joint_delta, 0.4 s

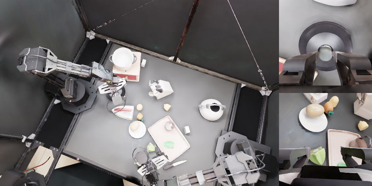R joints 38 32 -7 -46 81 82, -149 -30 99, 65 31 -69, 71 -59 40, 56. L joints 23 -13 52 2 51 69, 97 271 48, 0 0 -100, -66 75 0, 26. Camera -175 27 1064, 29 10 -95, 34 -94 1

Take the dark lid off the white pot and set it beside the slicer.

L501525516504458501488
